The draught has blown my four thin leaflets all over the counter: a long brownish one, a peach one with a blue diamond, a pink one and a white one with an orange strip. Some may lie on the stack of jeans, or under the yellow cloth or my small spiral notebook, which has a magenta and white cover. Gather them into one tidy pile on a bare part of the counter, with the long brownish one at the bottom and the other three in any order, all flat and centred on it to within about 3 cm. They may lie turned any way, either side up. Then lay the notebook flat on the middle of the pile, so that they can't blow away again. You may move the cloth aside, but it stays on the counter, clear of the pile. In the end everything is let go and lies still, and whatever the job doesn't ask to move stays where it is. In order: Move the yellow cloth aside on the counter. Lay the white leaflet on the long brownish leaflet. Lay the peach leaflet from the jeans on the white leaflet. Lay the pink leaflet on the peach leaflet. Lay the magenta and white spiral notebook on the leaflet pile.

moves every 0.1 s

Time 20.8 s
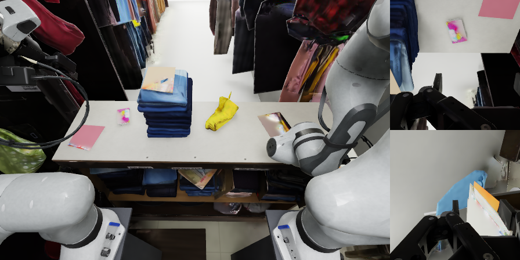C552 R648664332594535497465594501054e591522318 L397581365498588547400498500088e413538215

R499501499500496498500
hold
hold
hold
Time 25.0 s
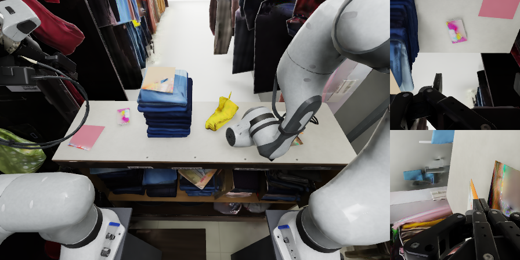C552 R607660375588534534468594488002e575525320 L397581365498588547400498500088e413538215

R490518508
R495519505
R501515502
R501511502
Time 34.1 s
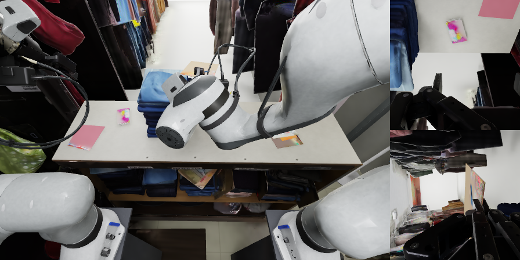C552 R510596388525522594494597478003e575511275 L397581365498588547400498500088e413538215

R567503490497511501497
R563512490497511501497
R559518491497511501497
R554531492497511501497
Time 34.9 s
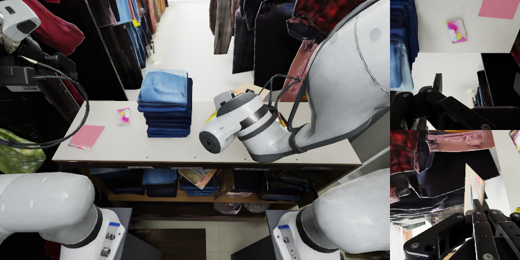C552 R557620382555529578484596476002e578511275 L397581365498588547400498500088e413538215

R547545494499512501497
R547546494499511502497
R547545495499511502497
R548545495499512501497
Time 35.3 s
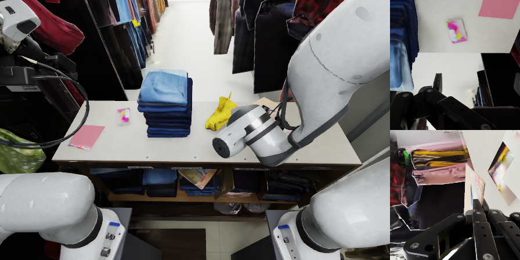C552 R578639379567532567478595477002e575514293 L397581365498588547400498500088e413538215

R547546496499512501497
R540543498499510502497
R534539498500508502497
R522532498500505501497
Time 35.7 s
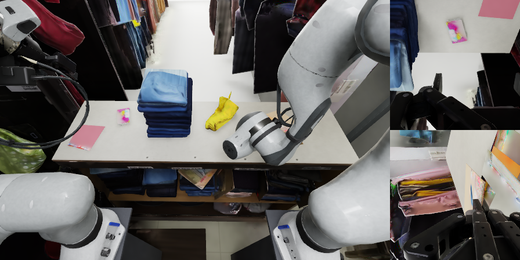C552 R594656378575534556473594479002e575521313 L397581365498588547400498500088e413538215

R514530498500503500497
R505520500
R502512501
R499509501498500503514
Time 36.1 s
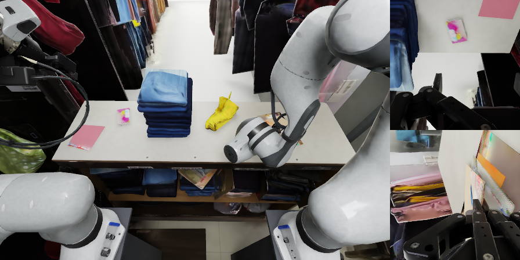C552 R596664378576535555472594479003e574526322 L397581365498588547400498500088e413538215

R500512500496500506508
R501515500495501507518
R503512501495501506509
R493507495497500504509
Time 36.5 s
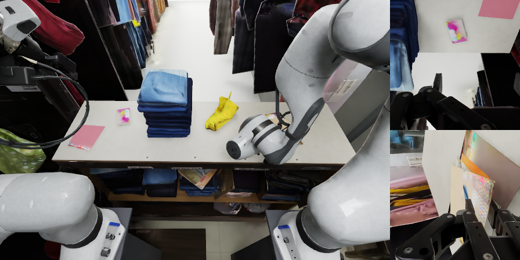C552 R596670377573545552464589474021e576526322 L397581365498588547400498500088e413538215

R486502490
R477498483
R473497480
R474491480
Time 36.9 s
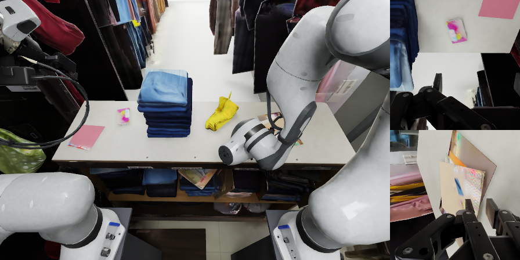C552 R586670371572546552463589473022e573526320 L397581365498588547400498500088e413538215

R477484481
R488486489
R498494495
R504502499
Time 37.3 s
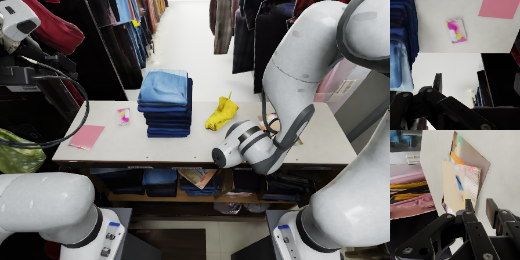C552 R582666367572545552463589473022e570523316 L397581365498588547400498500088e413538215

R502502500
hold
hold
hold
R518477503498503503511 L490525511496488499488
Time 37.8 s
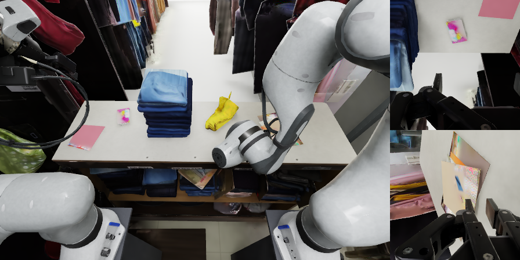C552 R583665367573546551463589474023e572522312 L397582365498589546400499497086e414535218

R535454507496506505511 L481549521491476499488
R545438509495506507521 L475564531489472500479
R542443506496506507512 L477557531490472499488
R540451504495506507522 L478553526491472496478
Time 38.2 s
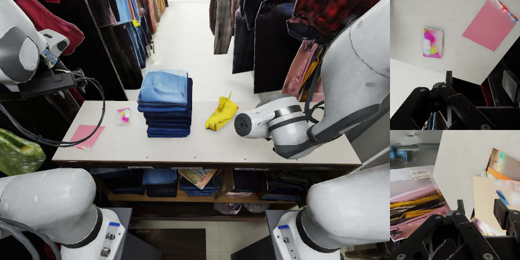C552 R600643371573555542452584473043e581511281 L387607375486595529410499457064e420518243

R541449507495506508514 L478555526491472496488
R540451507494506511520 L478557529492472495477
R540454506493505513514 L477556529492472494486
R540459508491504517514 L477555529493473493476
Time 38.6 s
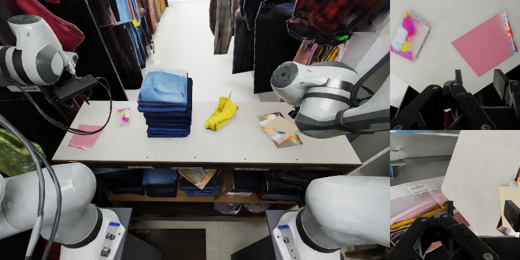C552 R617622375565569530437572471065e586512258 L378632385487599511436500423041e414511278

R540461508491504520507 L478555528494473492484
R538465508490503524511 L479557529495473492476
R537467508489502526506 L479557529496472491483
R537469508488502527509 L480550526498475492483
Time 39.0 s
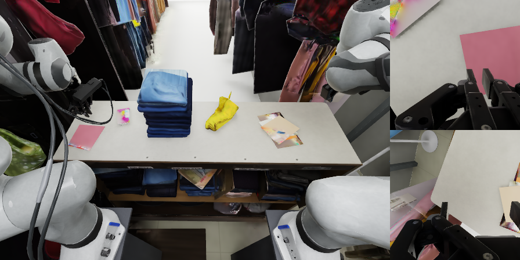C552 R634608378539591516415542467078e594513255 L369656396497600500472499404015e401517307

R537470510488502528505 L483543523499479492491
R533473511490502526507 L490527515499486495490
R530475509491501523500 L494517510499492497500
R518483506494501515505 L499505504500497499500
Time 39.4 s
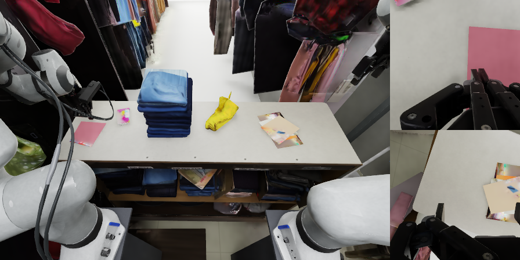C552 R648597381506600502406506466086e600511268 L365667401504600499490500400004e395525319

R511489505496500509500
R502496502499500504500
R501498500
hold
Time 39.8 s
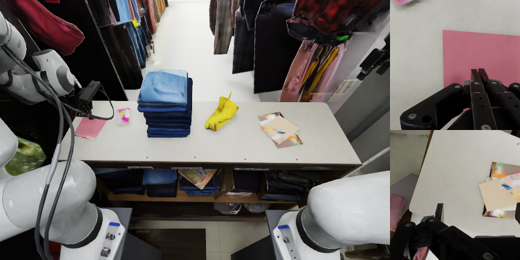C552 R649595382500600500406500467087e600511273 L365667401504600499490500400004e394525319

hold
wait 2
L499504519
L499507539
L500513545
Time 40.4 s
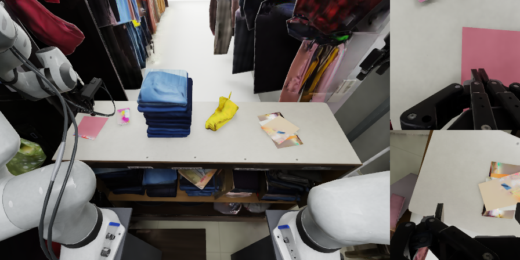C552 R649595382500600500406500467087e600511273 L365669411504600500490501400004e393529324

L500515534
L497512515
L498511505
L499509500
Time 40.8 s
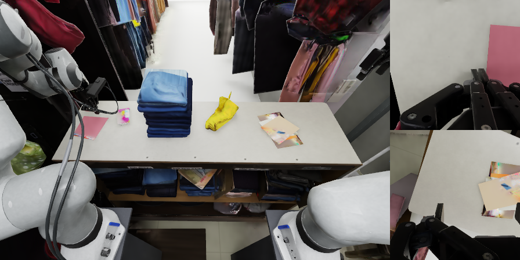C552 R649595382500600500406500467087e600511273 L364674417505600500490500400004e392534330

L500507501
L500504501
L500504502
L499504501
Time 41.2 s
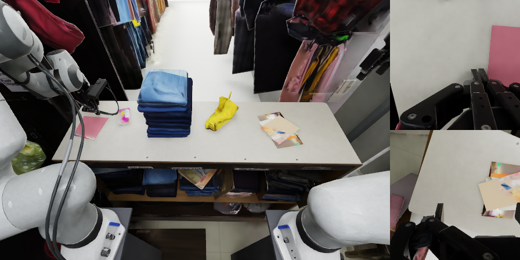C552 R649595382500600500406500467087e600511273 L364675417504600500490500400004e392535331

L499504501
L499503501
L500503502
L500504502
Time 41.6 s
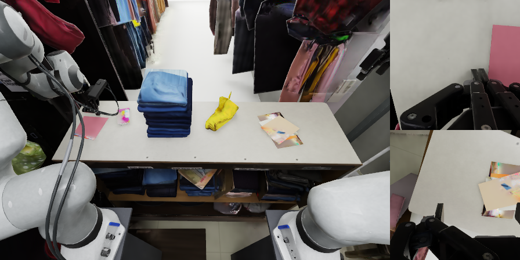C552 R649595382500600500406500467087e600511273 L364676417504600500490500400004e391536331

L500504501
L499503501
hold
hold
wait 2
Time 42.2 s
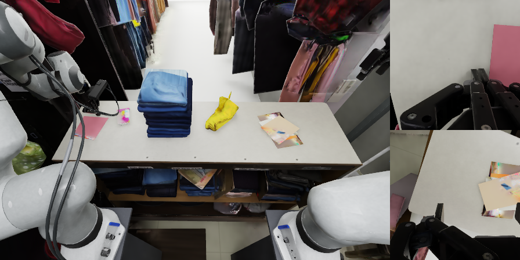C552 R649595382500600500406500467087e600511273 L364677417504600500490500400004e391536332

hold
L500502500
L500502500
L500503500
L500503500
L500503500
L500503500
L500503500
L500503500
L500503500
L500503500
L500503500
L500503500
L500503500
L500503500
L500503500
L500503500
L500500500
L500497500
L500498499
L500499498
L500500497
L500500496
L500500492
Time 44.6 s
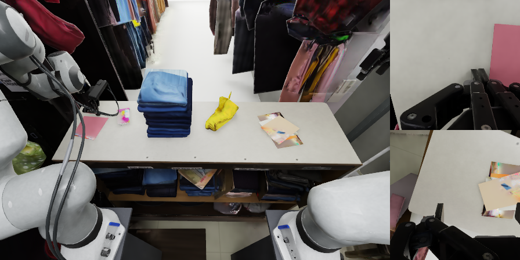C552 R649595382500600500406500467087e600511273 L364677417504600500491500400004e391536331

L500500489
L499500483
L498500478
L498500475
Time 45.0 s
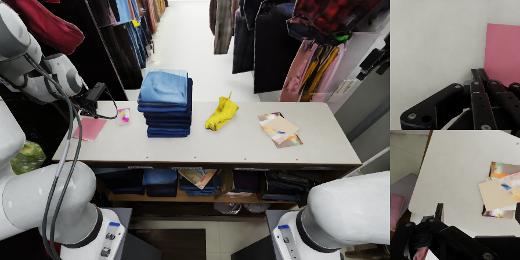C552 R649595382500600500406500467087e600511273 L363677410504600499491500400004e392533329

L499500476
L499500477
L498500477
L498500476
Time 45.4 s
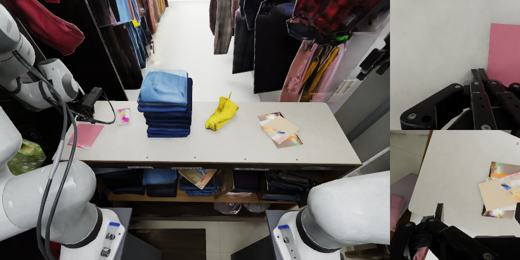C552 R649595382500600500406500467087e600511273 L362677401504600499491500400004e392530325

L499499477
L499500477
L499500477
L498499477
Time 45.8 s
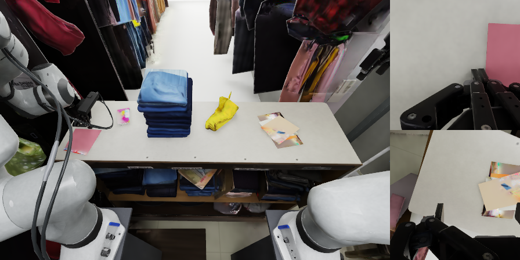C552 R649595382500600500406500467087e600511273 L361677393504600499491500400004e392527321

L499500476
L498500477
L499500477
L499500477
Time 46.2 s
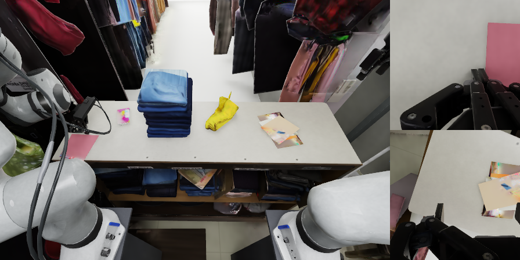C552 R649595382500600500406500467087e600511273 L361677384504600499491500400004e392524317

L499499476
L498500476
L498500477
L499499484
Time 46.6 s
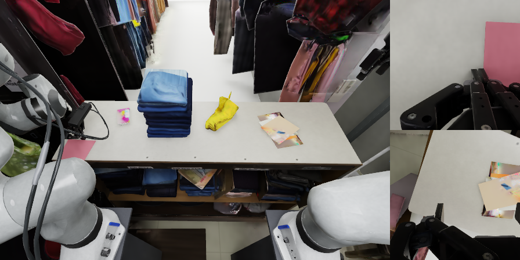C552 R649595382500600500406500467087e600511273 L360677376504600499491500400004e393522313

L500499490
L501498496
L501496499
L501485497
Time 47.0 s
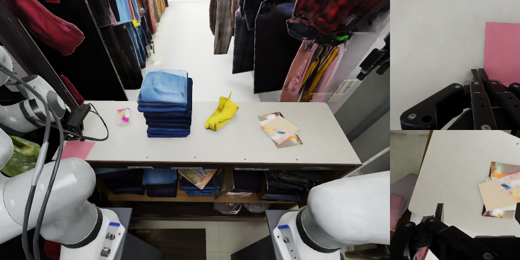C552 R649595382500600500406500467087e600511273 L360676374504600499491500400004e393522312

L501475496
L501470489
L501474485
L501487488
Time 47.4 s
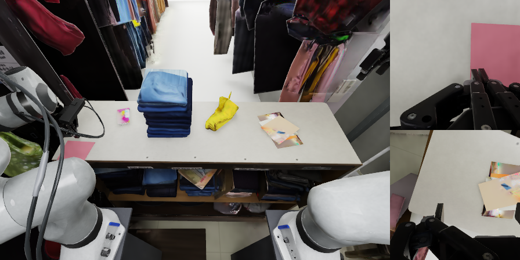C552 R649595382500600500406500467087e600511273 L360666371504600500491500400004e398516303

L500496496
L500501500
hold
hold
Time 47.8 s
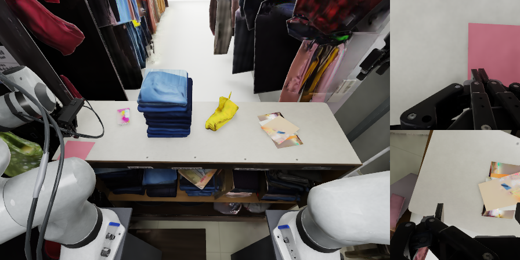C552 R649595382500600500406500467087e600511273 L360665370504600500491500400004e398516302

hold
hold
L501497497495512501514
L501496495491523501500
L500494497489526503500
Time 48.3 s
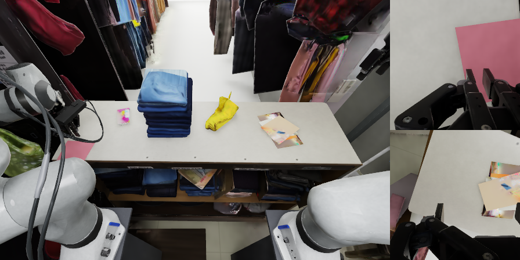C552 R649595382500600500406500467087e600511273 L360664369501600491468492406017e399516302

L500495498490526504495
L501497496490526506500
L500496497491525506500
L499495497492525507507
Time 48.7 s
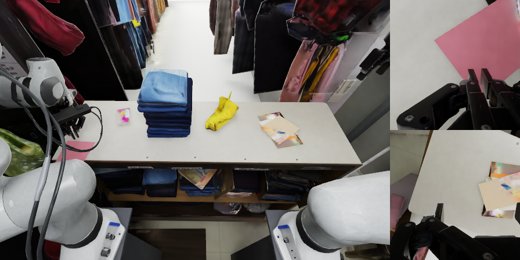C552 R649595382500600500406500467087e600511273 L361662368487597479436476427013e401516303

L499495497492526508507
L501496493492525510509
L503497490493524511500
L506499483494522514510
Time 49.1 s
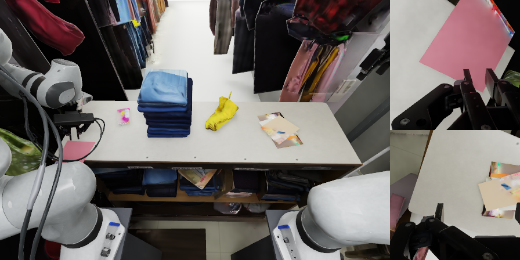C552 R649595382500600500406500467087e600511273 L361661364465591477419458459024e404515302

L508499479495520516506
L512501472495518519512
L513503469496517521507
L516505463497516524513
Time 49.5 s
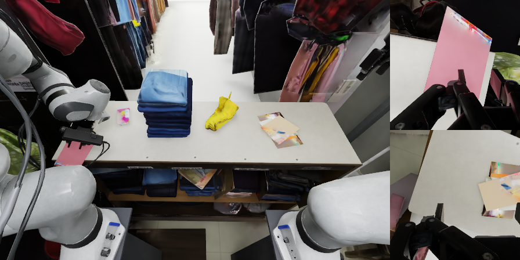C552 R649595382500600500406500467087e600511273 L365662354440578482424437483037e408513299

L519506460498515525508
L519506459500514525514
L519508461501513524507
L514506472501509517508
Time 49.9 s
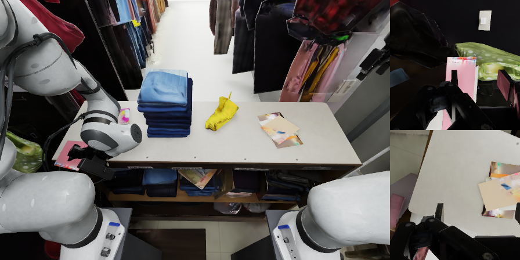C552 R649595382500600500406500467087e600511273 L374664335412548498452412500053e416516308

L510504483501505511500
L502500495501501504500
hold
hold
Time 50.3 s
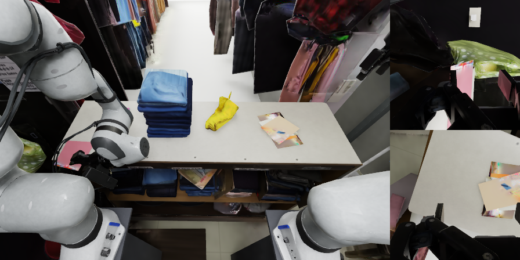C552 R649595382500600500406500467087e600511273 L376665333409542501458409500055e418520315

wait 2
L499514501500500500494
L498529502500500500494
L493532504500499500492
L489523509
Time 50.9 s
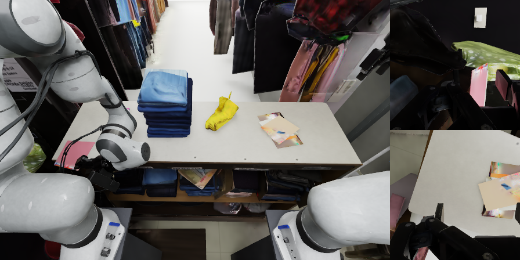C552 R649595382500600500406500467087e600511273 L374674334409542500458409500047e417527326

L485508514500500500492
L483504513
L482504511499500500488
L485503511500500500491
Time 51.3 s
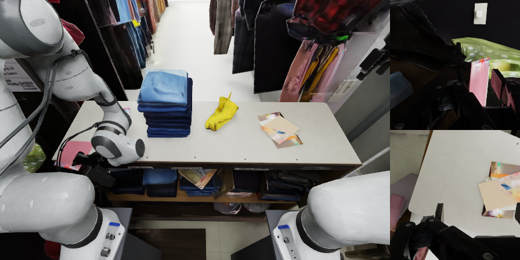C552 R649595382500600500406500467087e600511273 L367676339409542501458409500035e414529328

L492502506500500500474
L498501502499500500481
L501500499499500500472
L501499499500500500482
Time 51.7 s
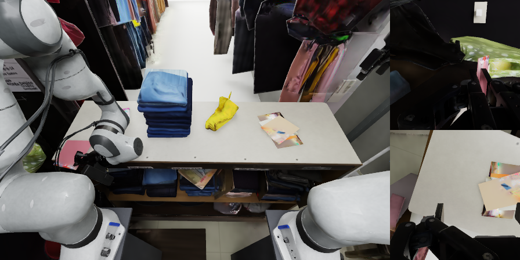C552 R649595382500600500406500467087e600511273 L366675340409542501458409500009e413529328

L501497499500500500491
L501495499500500500492
L501480499500500499492
L501467500
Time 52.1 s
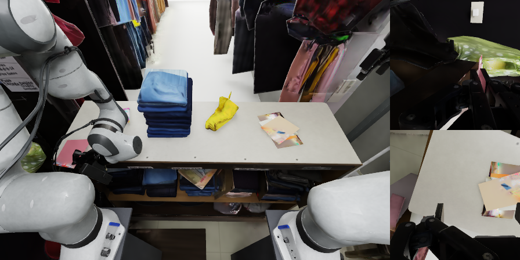C552 R649595382500600500406500467087e600511273 L365670340409541501459409500005e414525323

L502457499499500499494
L502459498
L500477497
L500494498
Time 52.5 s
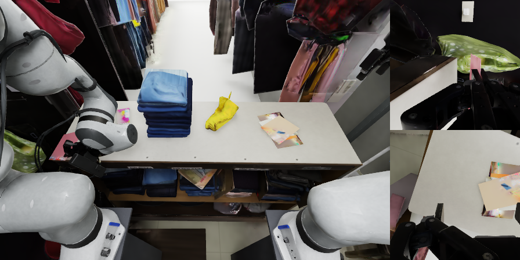C552 R649595382500600500406500467087e600511273 L366656340409542501458409500003e415515303

L500505498
L500503500
hold
hold
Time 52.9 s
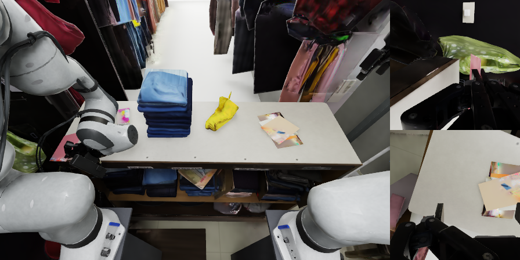C552 R649595382500600500406500467087e600511273 L366657340409542500458409501002e416515305

hold
L530500496
L560500493500501500498
L579498493500503502498
L573498492
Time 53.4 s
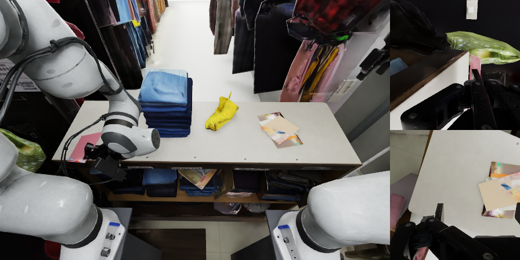C552 R649595382500600500406500467087e600511273 L390657338409542504458409502002e424516304

L568501492
L570501493500500501498
L572499491500502501498
L571500491500503501498
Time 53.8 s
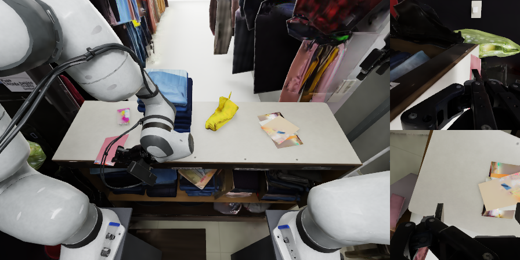C552 R649595382500600500406500467087e600511273 L415657335409541505459409502002e434519308

L569499493500508501498
L569498493500512502498
L569497491501518502498
L569496494500522501498
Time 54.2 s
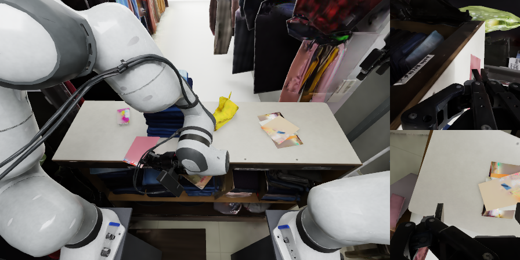C552 R649595382500600500406500467087e600511273 L449656333412540526461409512002e447525310

L567497495500525501498
L566497495500525501498
L567497496501525501498
L567497496501525501498
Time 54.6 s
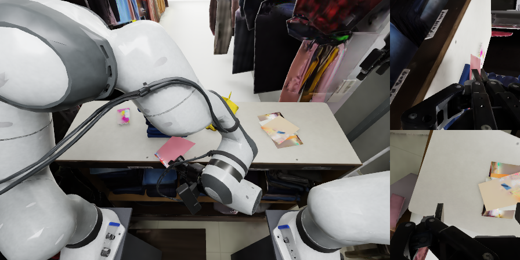C552 R649595382500600500406500467087e600511273 L477654331428540557469408525002e457529306

L566497499501526501498
L564498503500526501498
L559499514500525501498
L556500524500525500498
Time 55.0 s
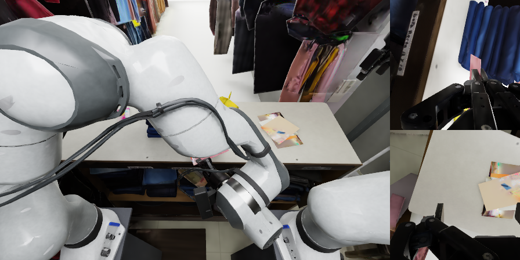C552 R649595382500600500406500467087e600511273 L504652334455539581481408534002e463532302

L552502536500526500498
L549503541500526500498
L546502545501526500498
L547502545500526500498
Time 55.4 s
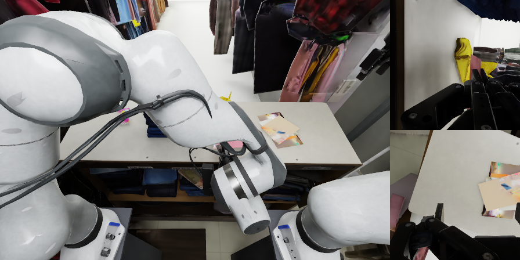C552 R649595382500600500406500467087e600511273 L525653352489538592496407537002e461532304

L549503543500526500498
L550503542500524500498
L555504539501521500498
L559507536501518500498
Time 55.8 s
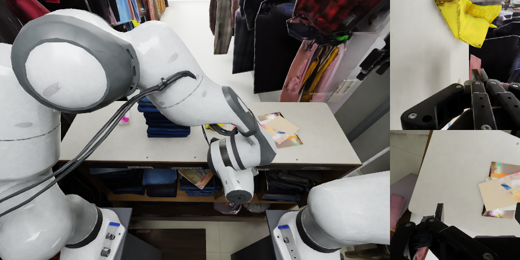C552 R649595382500600500406500467087e600511273 L546653369520537591508407536002e460534311

L564510533501516500498
L565510532501514500498
L564510530501512499498
L562511529501511499498
